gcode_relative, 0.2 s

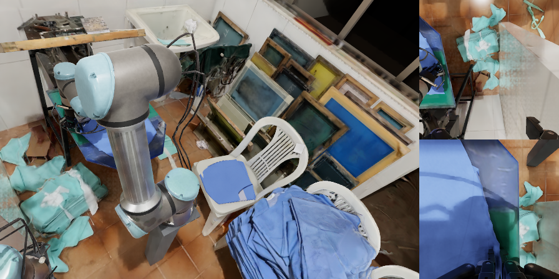R 494 -58 20, 0 0 -100, -11 99 0, 9. L 377 180 422, 46 3 -89, -3 100 2, 87. Camera -252 43 937, 40 -51 -76, -53 -80 26

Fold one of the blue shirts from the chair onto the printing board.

T1 G91 G1 X-0.3 Y-2.5 Z15.4 A0.0 B0.0 C0.0 S0.0
